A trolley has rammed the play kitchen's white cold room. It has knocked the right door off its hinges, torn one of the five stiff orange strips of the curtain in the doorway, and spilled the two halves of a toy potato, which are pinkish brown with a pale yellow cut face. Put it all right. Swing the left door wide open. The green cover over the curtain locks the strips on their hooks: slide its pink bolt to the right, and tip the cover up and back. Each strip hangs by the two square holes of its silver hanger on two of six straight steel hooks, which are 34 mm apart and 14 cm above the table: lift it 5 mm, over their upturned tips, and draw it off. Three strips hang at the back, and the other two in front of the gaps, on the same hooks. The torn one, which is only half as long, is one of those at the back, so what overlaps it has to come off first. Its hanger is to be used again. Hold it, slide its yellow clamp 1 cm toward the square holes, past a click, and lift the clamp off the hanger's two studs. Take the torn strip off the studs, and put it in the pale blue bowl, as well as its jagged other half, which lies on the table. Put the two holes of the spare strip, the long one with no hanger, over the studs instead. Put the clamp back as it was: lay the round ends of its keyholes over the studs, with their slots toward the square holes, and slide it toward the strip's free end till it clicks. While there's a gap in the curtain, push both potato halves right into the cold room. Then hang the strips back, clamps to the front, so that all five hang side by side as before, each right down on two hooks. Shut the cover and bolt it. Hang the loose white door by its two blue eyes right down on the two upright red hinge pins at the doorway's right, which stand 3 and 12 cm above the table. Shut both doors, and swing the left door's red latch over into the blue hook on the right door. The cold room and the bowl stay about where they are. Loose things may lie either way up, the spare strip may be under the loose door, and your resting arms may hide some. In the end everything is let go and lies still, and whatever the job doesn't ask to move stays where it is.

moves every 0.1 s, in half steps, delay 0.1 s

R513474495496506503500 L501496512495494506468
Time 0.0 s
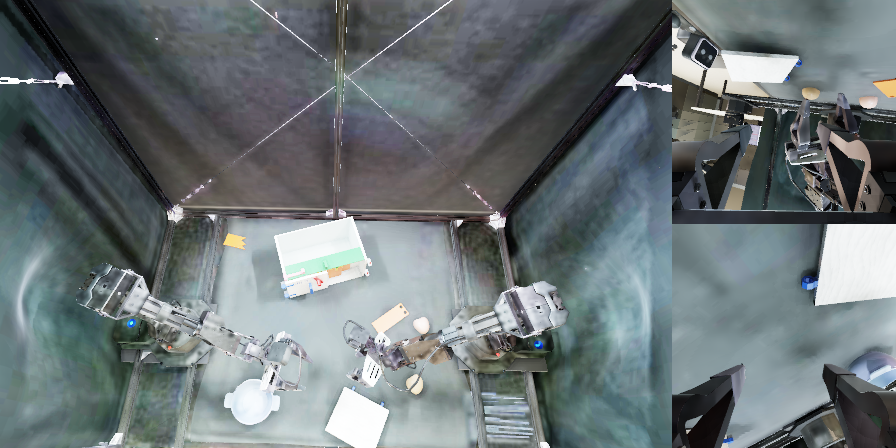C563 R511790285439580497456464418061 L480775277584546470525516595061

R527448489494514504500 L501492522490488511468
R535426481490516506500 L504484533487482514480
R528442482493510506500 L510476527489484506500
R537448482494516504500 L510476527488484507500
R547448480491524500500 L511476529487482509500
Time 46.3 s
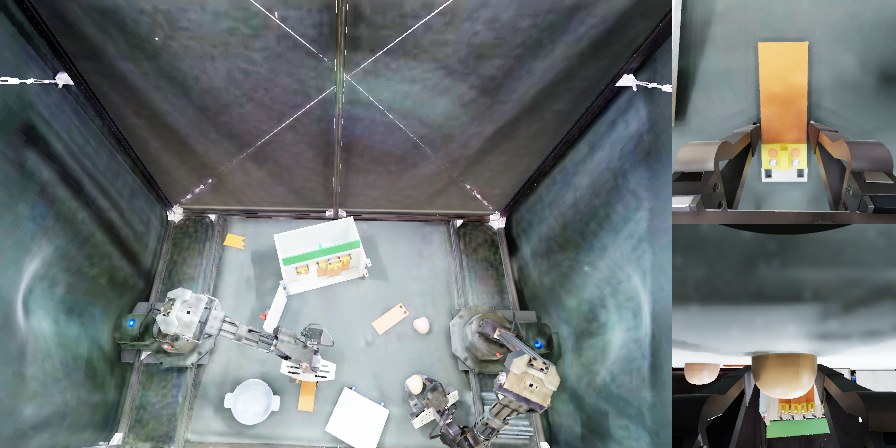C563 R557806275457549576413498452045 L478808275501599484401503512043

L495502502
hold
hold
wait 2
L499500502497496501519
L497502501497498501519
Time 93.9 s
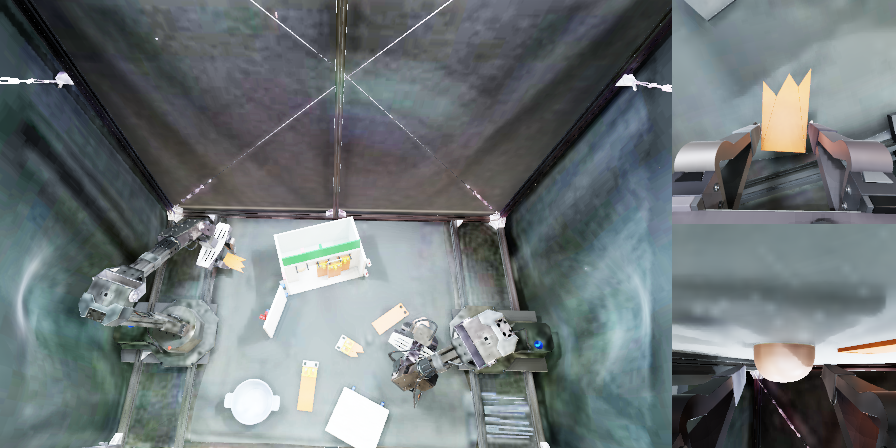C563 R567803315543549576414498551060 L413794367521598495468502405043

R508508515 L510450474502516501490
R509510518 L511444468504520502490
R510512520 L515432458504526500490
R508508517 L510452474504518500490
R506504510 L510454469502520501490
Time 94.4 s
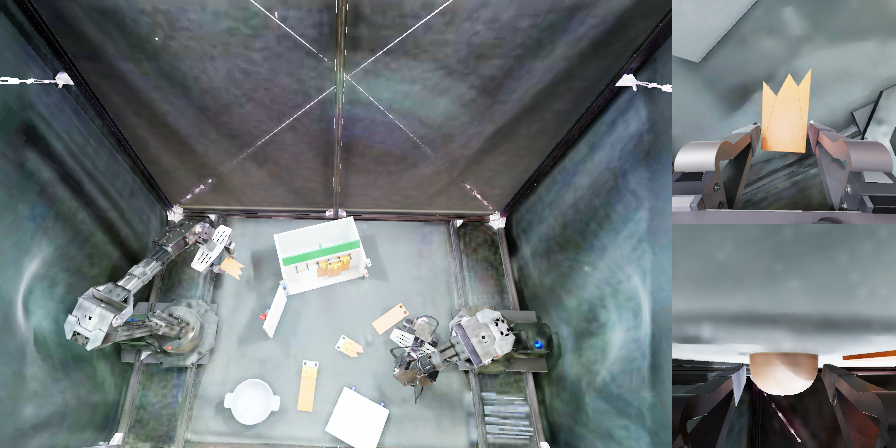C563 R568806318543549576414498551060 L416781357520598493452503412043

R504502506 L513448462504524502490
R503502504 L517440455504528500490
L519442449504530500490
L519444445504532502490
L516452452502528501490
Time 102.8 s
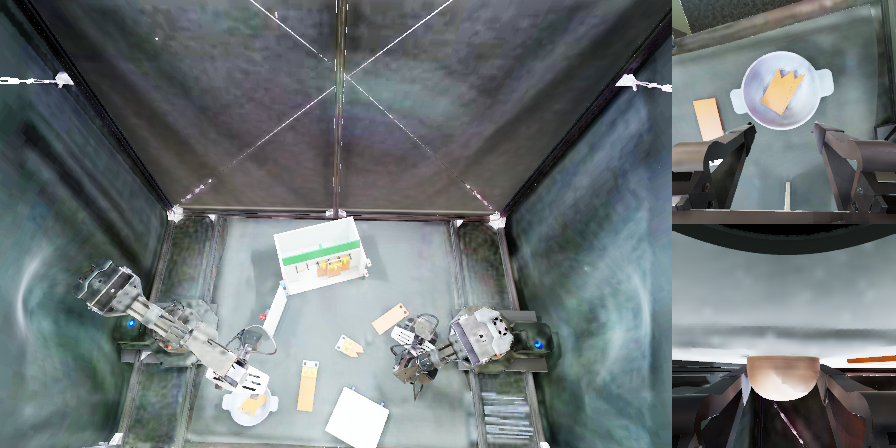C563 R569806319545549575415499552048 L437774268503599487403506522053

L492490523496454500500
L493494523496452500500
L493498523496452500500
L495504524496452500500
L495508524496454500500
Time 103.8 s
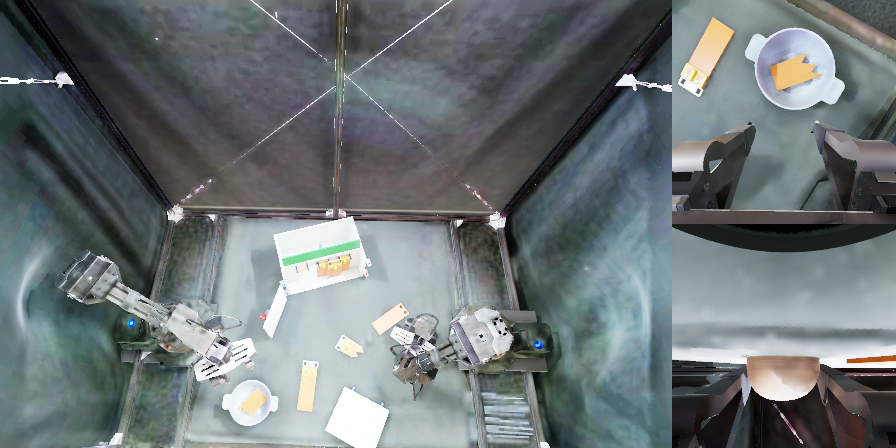C563 R569806319545549575415499552048 L434775277515598484413506452053

L493536525496452500500
L495540524496456500500
L497540521497462501500
L496536518497468501500
L496530514499474502500
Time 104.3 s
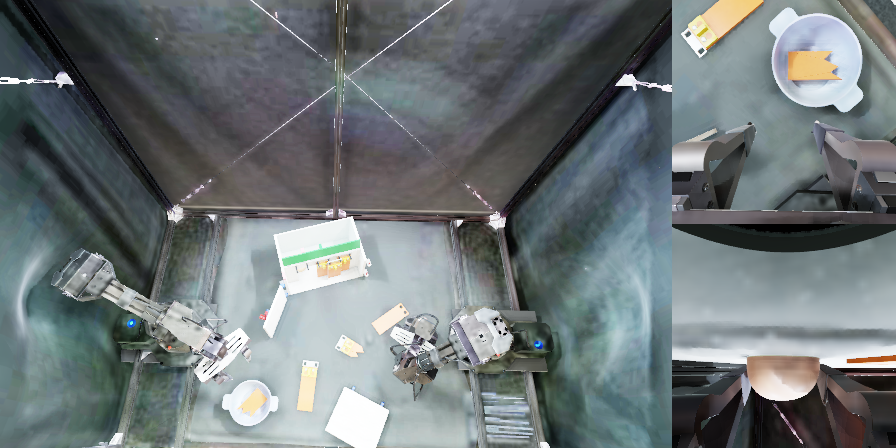C563 R569806319545549575415499552048 L432782282521597486432504426053

L498526510499480502500
L498524508499484502500
L498520508499484502500
L497520507499484502500
L497522507499486502500
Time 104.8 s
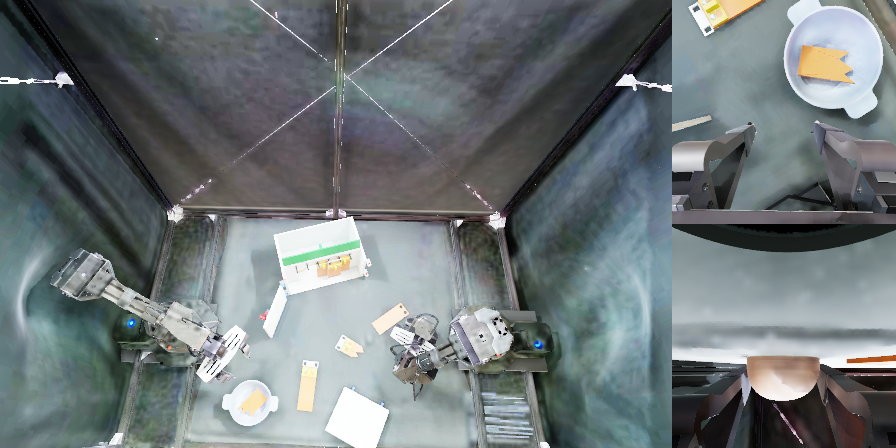C563 R569806319545549575415499552048 L432786284523597488444503417053

L497518505499488502500
L498512504499492502500
L499508502
L499506502
L499506502
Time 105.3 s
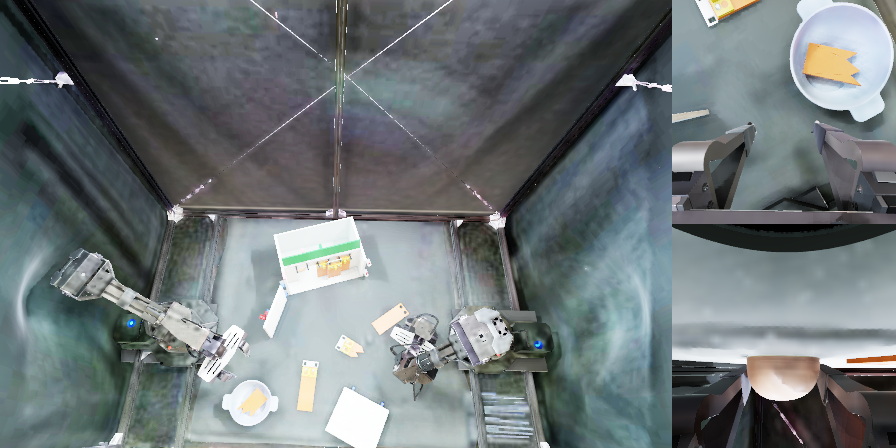C563 R569806319545549575415499552048 L431788284524596488448502415053

L499506502
L500506500
L500504500
L499504502
L499504502
L500504500
L499504502
L500504500
L500506500
R488458503500496500500 L500506500
R472418507500490500500 L499504502
R449422514502484501500 L499504502
R432448519504480502500 L499506502
R422468521504476502500 L500506500
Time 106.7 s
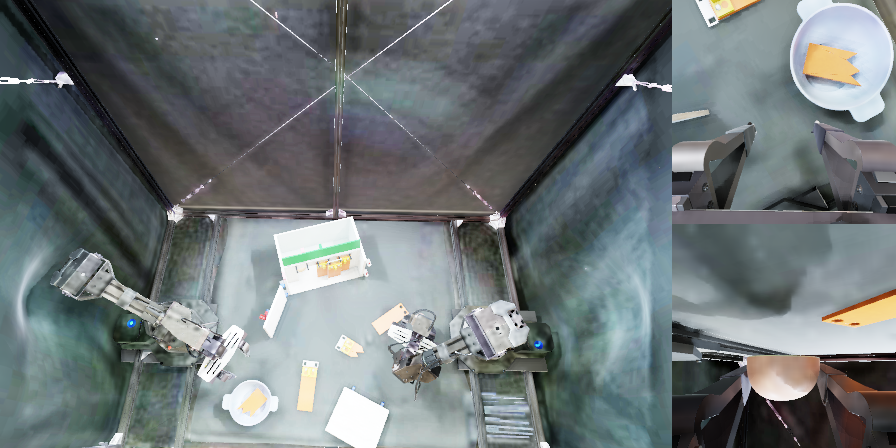C563 R563796321539549578411500545048 L431788284524596488448502415053

R444480516501484503500 L500506500
R441486517501482503500 L499506502
R432486519502480501500 L499506502
R417488521502476501500 L499506502
R441494517502482501500 L500506500
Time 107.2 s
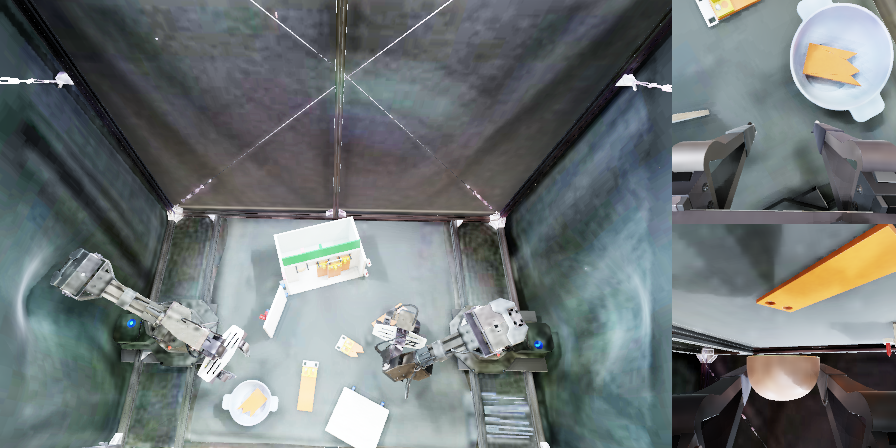C563 R549791324526548584405499531048 L431788284524596488448502415053

R440496516502482501500 L500506500
R428498517502476501500 L499504502
R415498520502474501500
R438498515502482501500
R438500515500482500500
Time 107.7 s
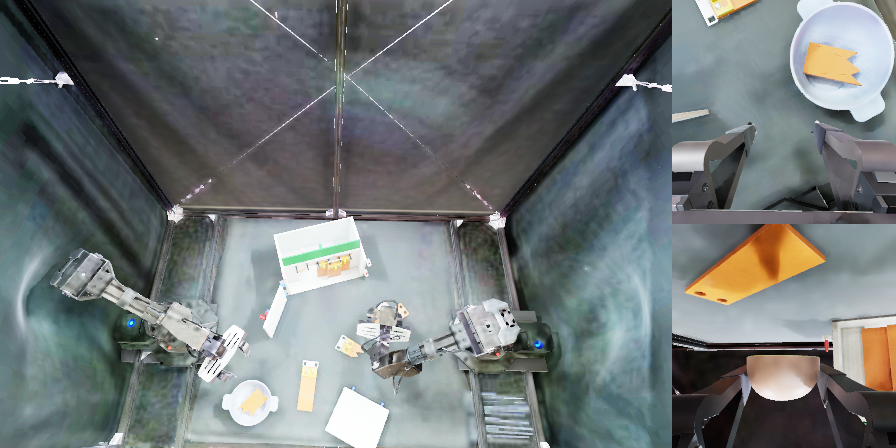C563 R535790328512547587401499515048 L431788284524596488448502415053

R427500519500478500500
R415502522501474503500
R439502518501480503500
R438504515502480501500
R426506516502478501500
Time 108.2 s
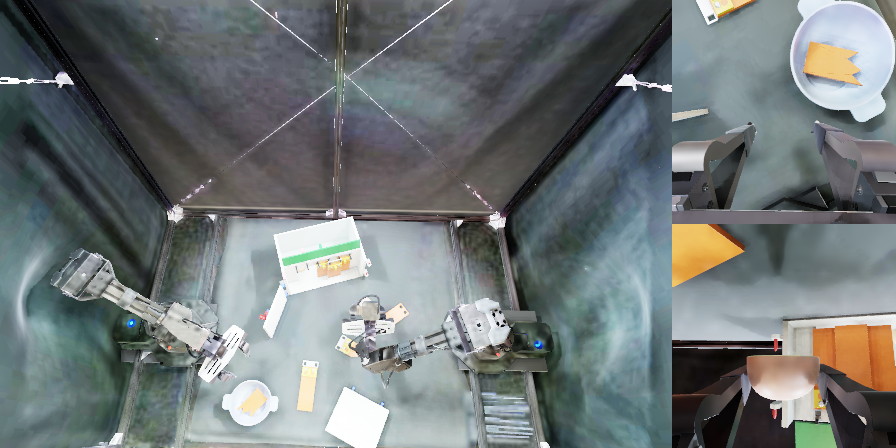C563 R521790331499547588400499499048 L431789285523597488449502414053

R415506522502474501500
R439504518501482503500
R437506517501480503500
R426510516501476503500
R414512519502474501500
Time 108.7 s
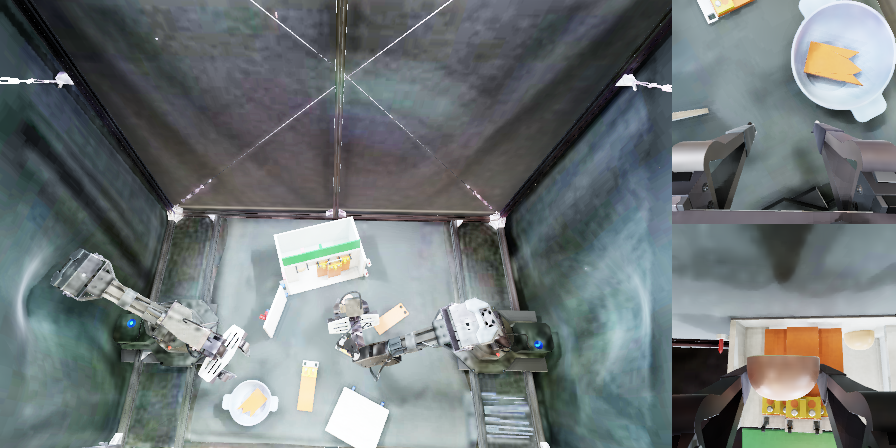C563 R507792334485547587401499483048 L431789285523597489449502414053

R438508515502482501500
R438510515501482503500
R427512514501478503500
R416518518501474503500
R440510516501482503500
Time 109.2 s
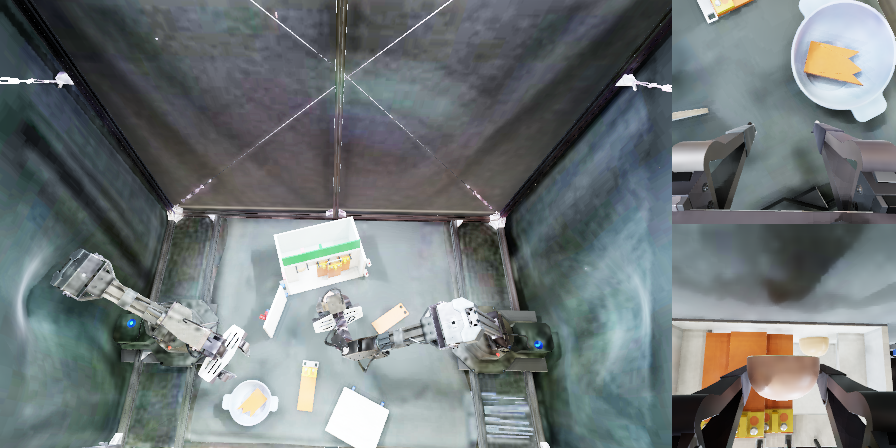C563 R492796338471546584406499467048 L431789285523597489449502414053

R445514523502484501500
R443516526501484503500
R444518529499484502500
R460514534499490502500
R472510531
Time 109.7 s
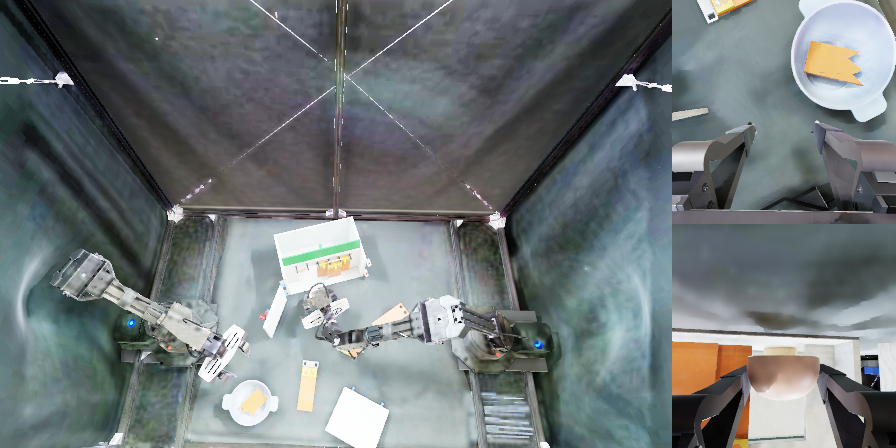C563 R481801343461546580410499456048 L431789285523597489449502414053

R482508529
R486502520
R486500516
R487500514
R488498516
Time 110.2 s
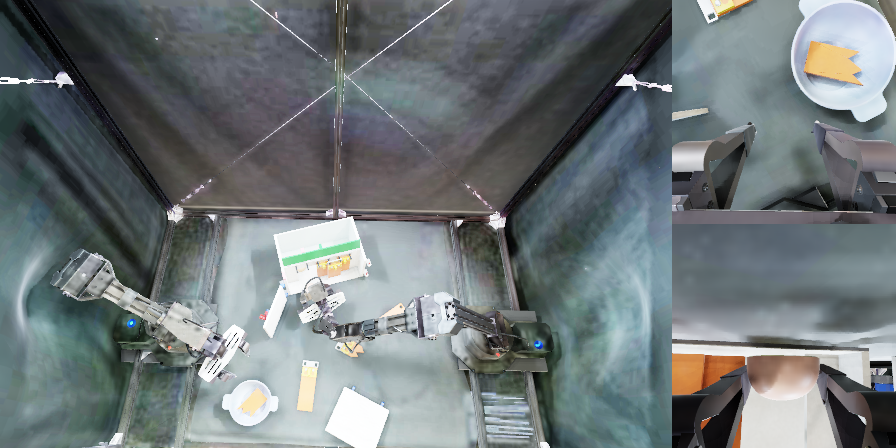C563 R479804348460546579411500455048 L431789285523597489449502414053

R489500519
R489500519
R488500516
R490496513
R492496507
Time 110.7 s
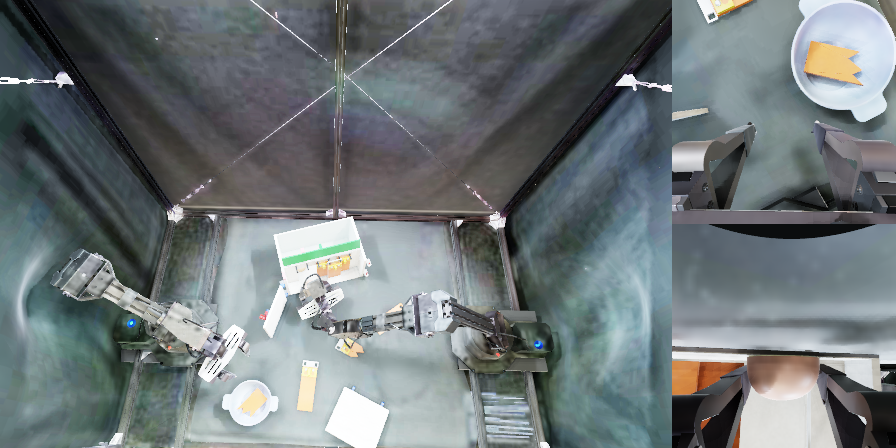C563 R478805351460546579411500455048 L431789285523597489449502414053

R493496506
R494494504
R494496504
R494496504
R494496504
R496494505
R496494505
R496496503
R496496503
R496496503
R496496503
R496496503
R496494503
R497496501
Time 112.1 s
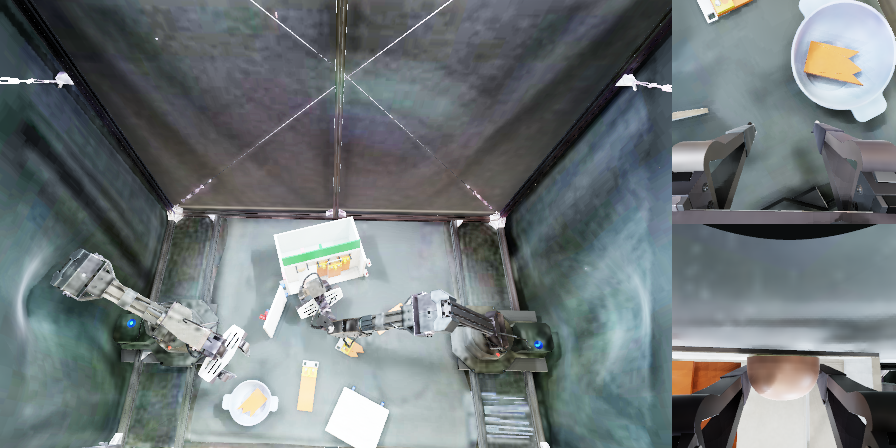C563 R477805351459546579411500455048 L431789285523597489449502414053

R499496502
R498496499
hold
R498496499
R498496499
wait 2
R498498499502500501514
R498498499500500500513
R500498500500500500509
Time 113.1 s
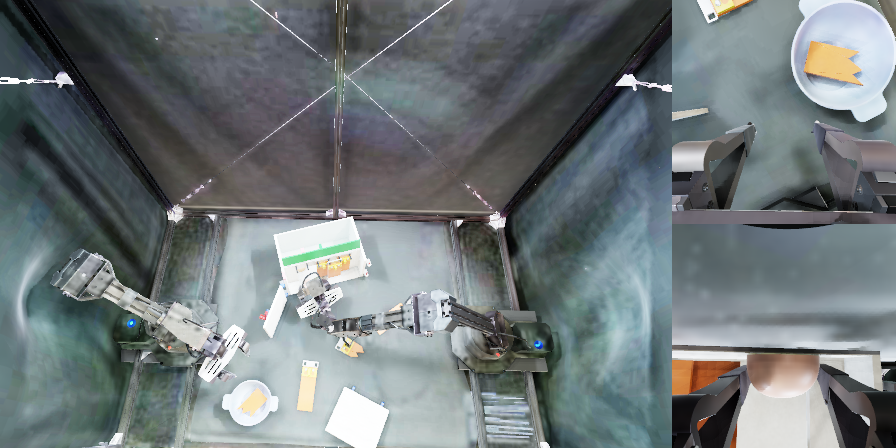C563 R477805351459546579411499455055 L431789285523597489449502414053

hold
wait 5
R509498480509500504500
R516496466516500508500
R519500456519498507500
R513504462513496501500
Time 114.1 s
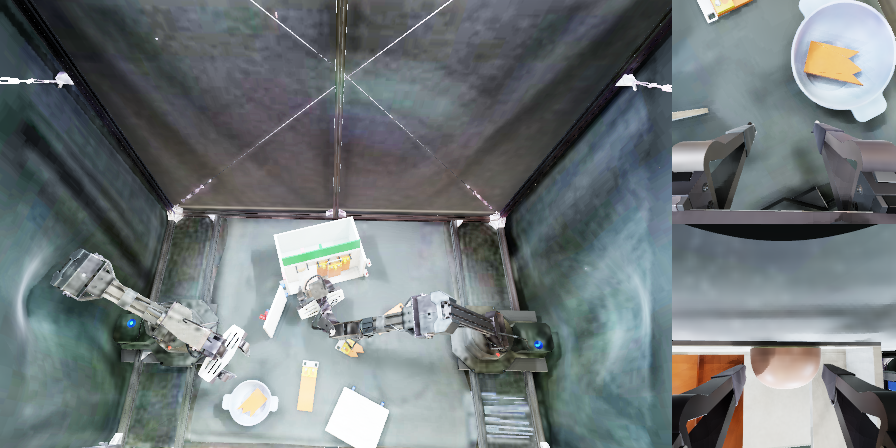C563 R478803351459541582410497456060 L431789285523597489449502414053

R514506471511498501500
R516508476510500502500
R517508477510500502500
R515506474511498501500
R514508476509498500500
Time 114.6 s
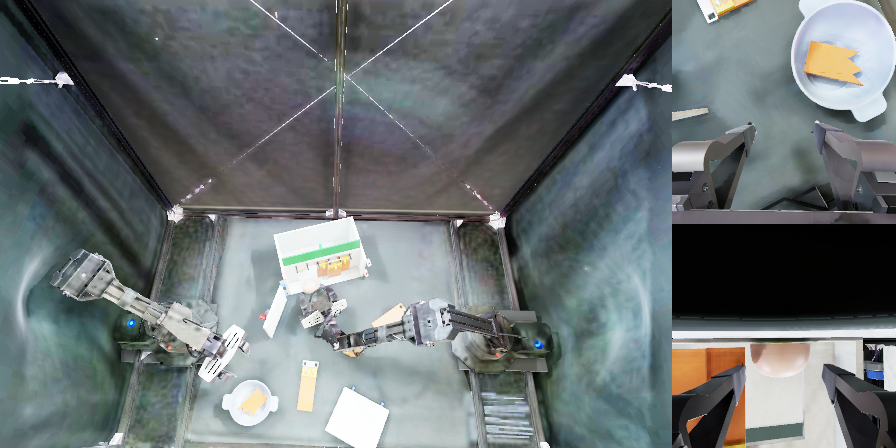C563 R480802344457531585410497456060 L431789285523597489449502414053

R515508478509498500500
R512508479508498502500
R511508481506498501500
R510510487
R509510491
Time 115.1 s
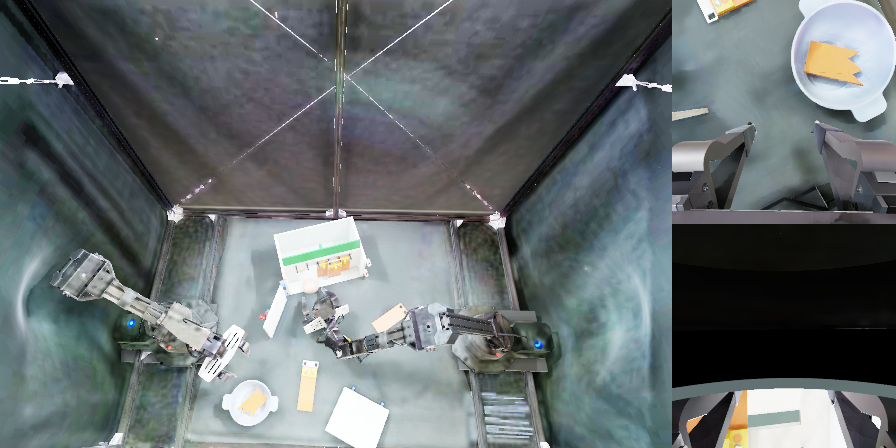C563 R481802341456526586411497455060 L431789285523597489449502414053

R507510494
R509510495
R505510494
R503508495
R503506495
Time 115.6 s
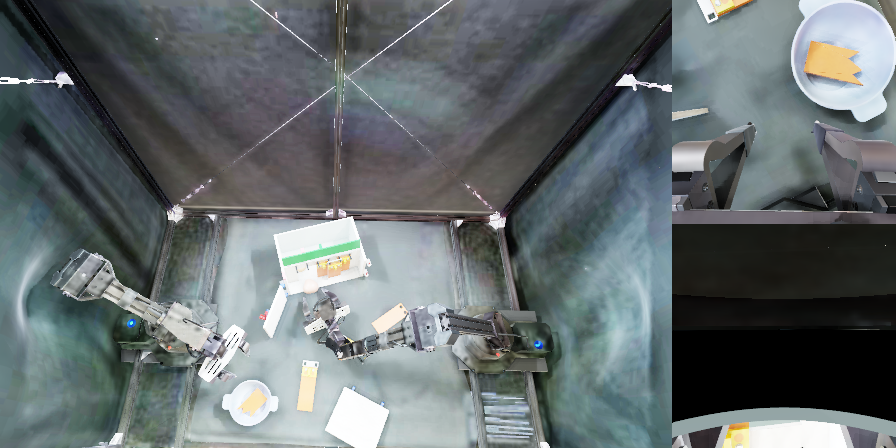C563 R481802341456526586411498455060 L431789285523597489449502414053

R504504495
R504504495
R504504495
R503504495
R503504495
R502504496
R503504499
R501504498
R503504499
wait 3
R501502498501500498494
R501502498501500498494
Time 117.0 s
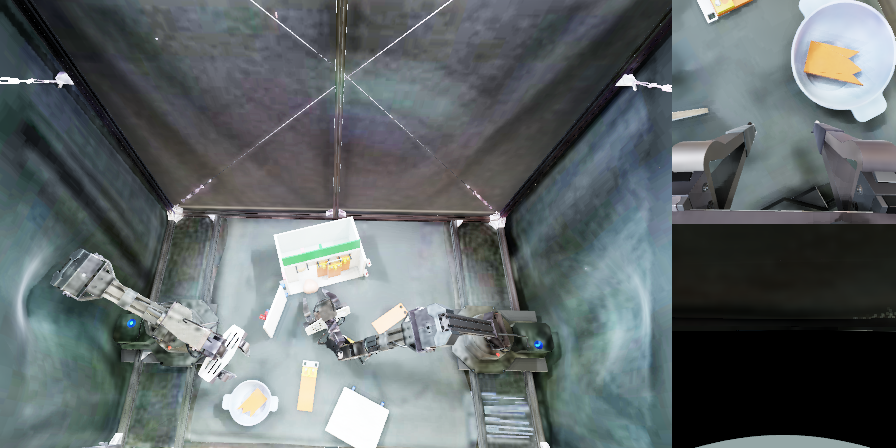C563 R482803341456526586411498455059 L431789285523597489449502414053

R501502498501500498488
R500500500500500500488
R500500500500500500488
R500500500500500500488
R500500500500500500488
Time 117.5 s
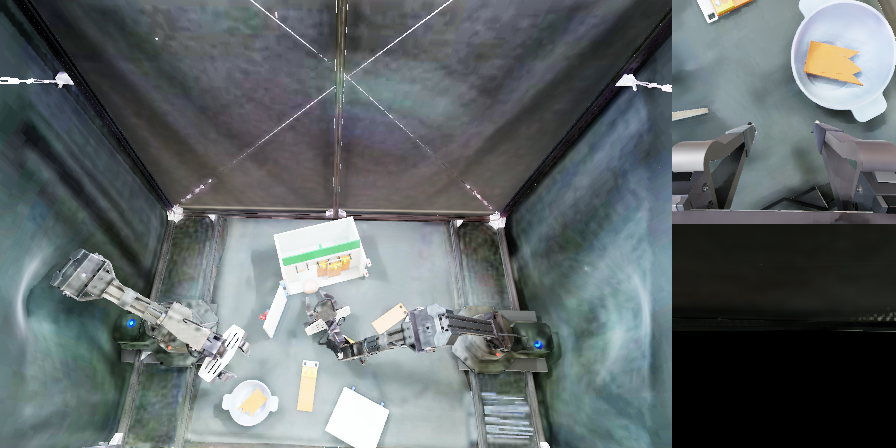C563 R482803340456526586411498455039 L431789285523597489449502414053

R500500500500500500488
R500500500500500500488
R500500500500500500488
R500500500500500500488
R500500500500500500493
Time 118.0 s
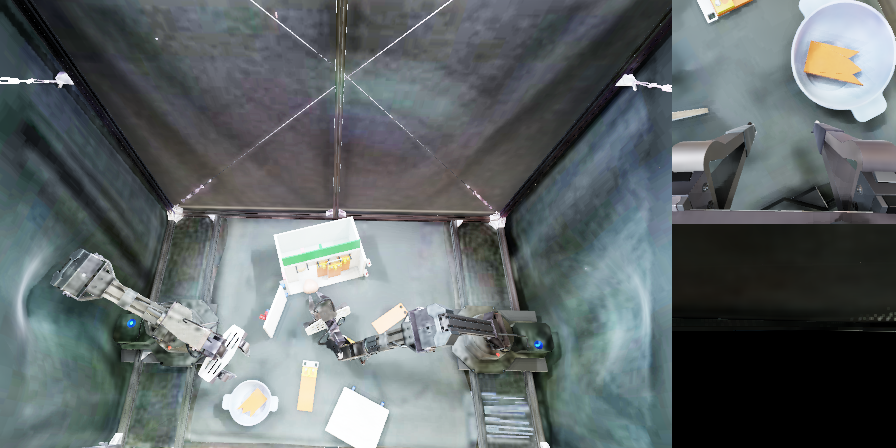C563 R482803340456526586411498455017 L431789285523597489449502414053

hold
hold
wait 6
R491502518502506501500
R480504537504510502500
R474500554505510503500
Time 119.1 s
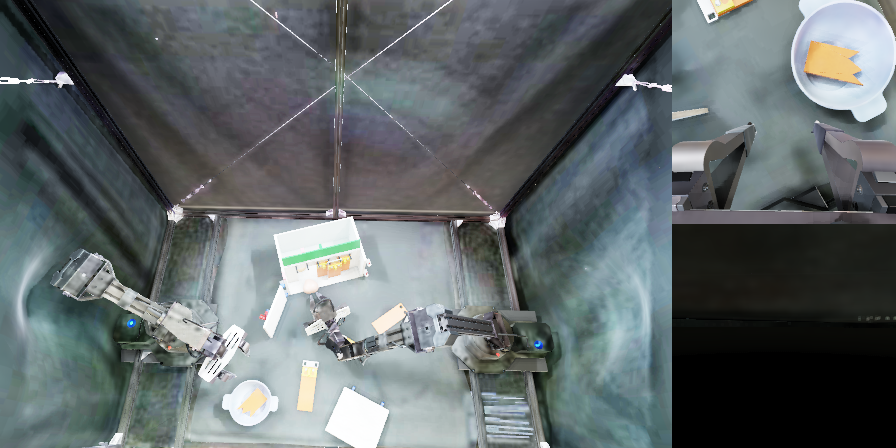C563 R481804341457525587410499456012 L431789285523597489449502414053

R476498566505508503500
R477494569505506504500
R477492567505502504500
R477492564
R477492564504500502500
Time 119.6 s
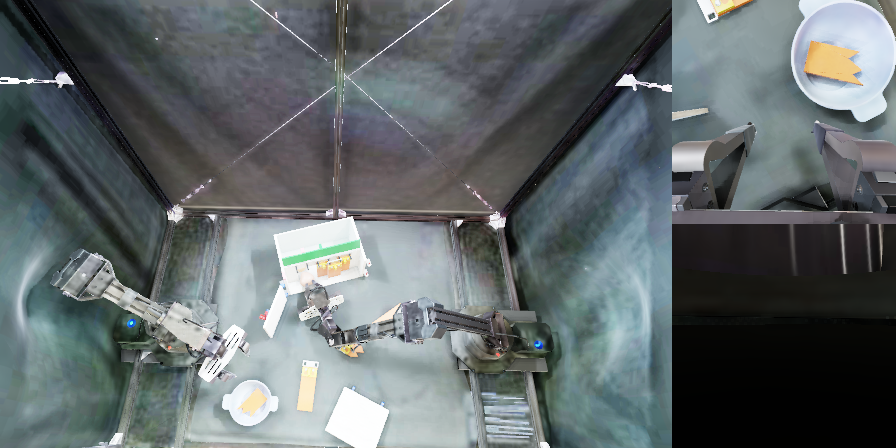C563 R477805352460522589409499459012 L431789285523597489449502414053

R474492565
R476492566504500502500
R482490547
R488490525
R496492522
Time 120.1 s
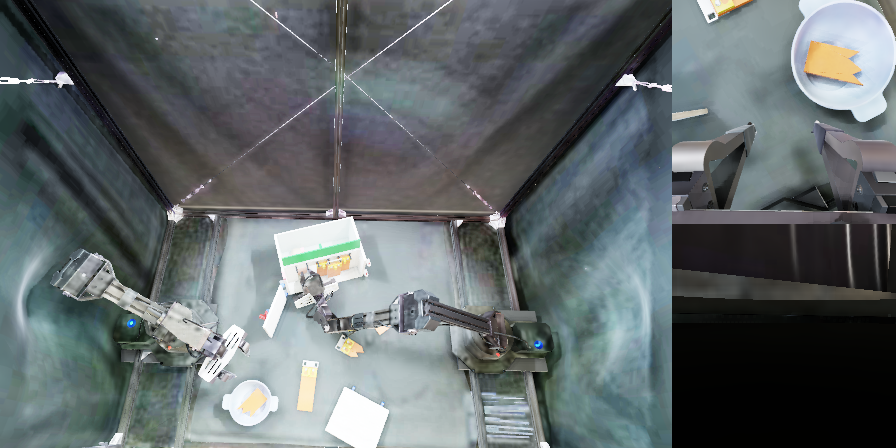C563 R473805362459520589409499458012 L431789285523597489449502414053

R498490523
R510490494499502502500
R520488467497498501500
R526486444496496500500
R515478445496494503500
